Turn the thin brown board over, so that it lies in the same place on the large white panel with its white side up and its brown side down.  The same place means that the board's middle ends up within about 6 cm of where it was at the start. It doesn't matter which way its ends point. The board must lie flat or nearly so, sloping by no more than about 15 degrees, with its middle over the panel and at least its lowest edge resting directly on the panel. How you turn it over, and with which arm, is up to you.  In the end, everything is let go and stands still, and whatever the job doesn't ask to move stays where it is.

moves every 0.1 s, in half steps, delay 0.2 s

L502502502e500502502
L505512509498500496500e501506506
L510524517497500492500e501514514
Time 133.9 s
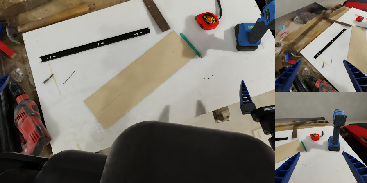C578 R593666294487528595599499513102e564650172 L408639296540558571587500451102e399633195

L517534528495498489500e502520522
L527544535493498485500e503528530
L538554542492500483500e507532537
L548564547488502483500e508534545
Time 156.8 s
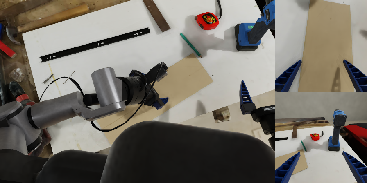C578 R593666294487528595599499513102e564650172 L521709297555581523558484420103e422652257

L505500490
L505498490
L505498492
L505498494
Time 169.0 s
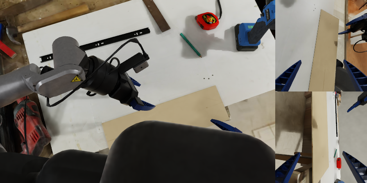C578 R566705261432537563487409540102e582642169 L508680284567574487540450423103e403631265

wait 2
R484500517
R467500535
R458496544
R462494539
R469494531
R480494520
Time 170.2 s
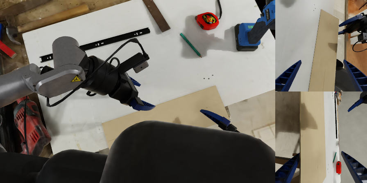C578 R557704270433538563487409541087e580644171 L508680284567574487540450423103e403631265

R500484496500500500471
R502484498500500500480
R500486500502500500470
R502488502502500500480
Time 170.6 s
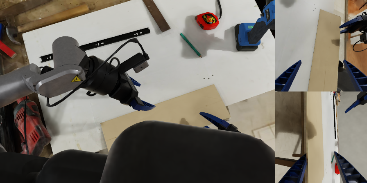C578 R557702269432538563487410541051e581643170 L508680284567574487540450423103e403631265

R500488502500498500471
R500488502500498500480
R500492502502500498477
R500496500502500498486
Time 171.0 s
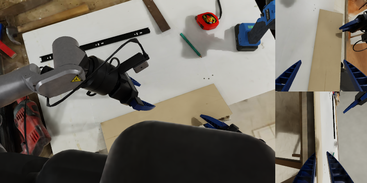C578 R557700270432538563487409541014e581642169 L508680284567574487540450423103e403631265

hold
R500496502
R500496502
R500496502
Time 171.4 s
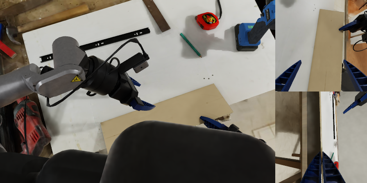C578 R557699270432538563487409540003e582642169 L508680284567574487540450423103e403631265

R500496502
R500496502
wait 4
R493490509490498497498
R486482521482496494498
R479470530479490490498
R475466534477488488498
R472464540475488486498
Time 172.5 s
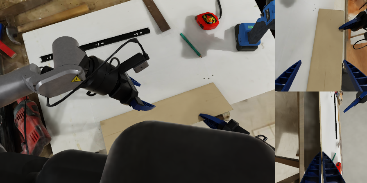C578 R555697273433547557484416551003e588640172 L508680284567574487540450423103e403631265

R470466543473488485498
R468466543473488485498
R470468545473488485498
R470470545473490483498
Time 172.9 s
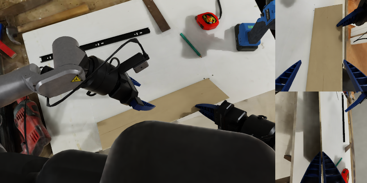C578 R550691280435565540473431567003e601638186 L508680284567574487540450423103e403631265

R471470548473490483498
R471472548473490483498
R475478550471492483498e520464655
R475480548471494483498e508452649
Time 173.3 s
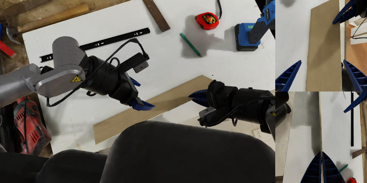C578 R544687288441578520463452579003e609637212 L508680284567574487540450423103e403631265

R482484544472494481498
R480486544472496481498
R476488546471496483498e462444627
R476490544469498483498e462420621
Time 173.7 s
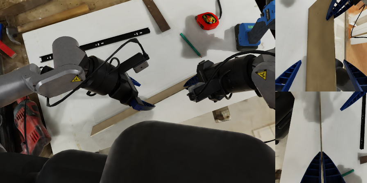C578 R540684295451587500456476587003e607629239 L508680284567574487540450423103e403631265

R488494543472500481498
R495496530485500489498
R494498526487500491498
R494502520483500490498e459448554
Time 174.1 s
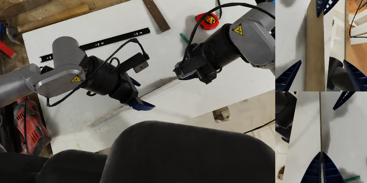C578 R536683302459590483454496589003e598618259 L508680284567574487540450423103e403631265

R494500526485500489498
R500500524489500489498
R497498512494500495498
R501500510496500496498
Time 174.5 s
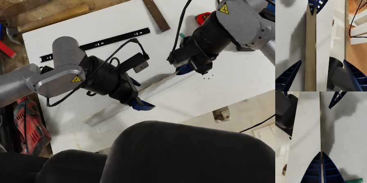C578 R534683305465589472454509588003e591611268 L508680284567574487540450423103e403631265

R499502510492502495498e472474521
R497502514492502495498e462470524
R500502518493500493498
R500500516493500493498
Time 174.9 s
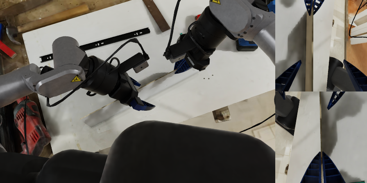C578 R533683306467589468454515588003e585607272 L508680284567574487540450423103e403631265

R499500512
R503500508
R504500502
hold
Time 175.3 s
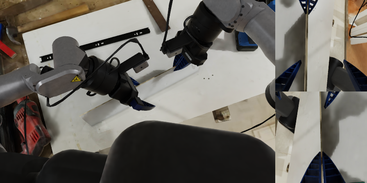C578 R533684308469588465454519587003e579604275 L508680284567574487540450423103e403631265

hold
R502498502
R502498502
R502498502
hold
R502498502
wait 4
R502500502500500500520
R502498502500500500520
R504496502500500500537
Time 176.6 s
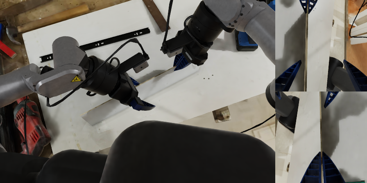C578 R533683308469588465454519587007e579604275 L508680284567574487540450423103e403631265

R504494502500500500525
R509486509500502498535e497472506
R511478513500502498524e493464507
R522462520504500496535
